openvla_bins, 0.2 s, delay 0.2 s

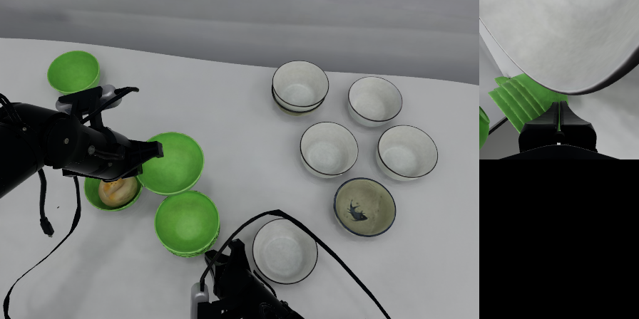R -48 175 691, -53 -34 78, -7 93 36, 0. L -168 10 618, 18 16 97, -97 21 14, 3. Camera 751, 0 -41 -91

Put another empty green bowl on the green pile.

128 128 128 128 128 128 0 132 138 129 129 130 131 0
